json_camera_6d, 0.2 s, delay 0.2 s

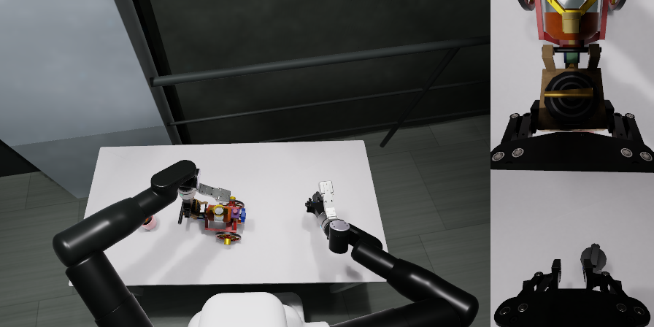R 264 143 1202, -7 -33 94, 100 -7 5, 25. L -202 152 1145, -9 45 89, -9 88 -46, 60. Camera 1277, 0 -46 -89
{"right": {"position": [0.264, 0.143, 1.202], "rotation": [-0.045, -0.943, -0.331, 0.996, -0.066, 0.054], "gripper": 0.025}, "left": {"position": [-0.202, 0.152, 1.145], "rotation": [0.992, 0.124, 0.040, -0.092, 0.884, -0.459], "gripper": 0.060}}

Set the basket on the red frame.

{"right": {"position": [0.284, 0.147, 1.216], "rotation": [0.046, -0.951, -0.307, 0.998, 0.055, -0.020], "gripper": 0.025}, "left": {"position": [-0.202, 0.152, 1.145], "rotation": [0.991, 0.124, 0.040, -0.092, 0.883, -0.459], "gripper": 0.044}}
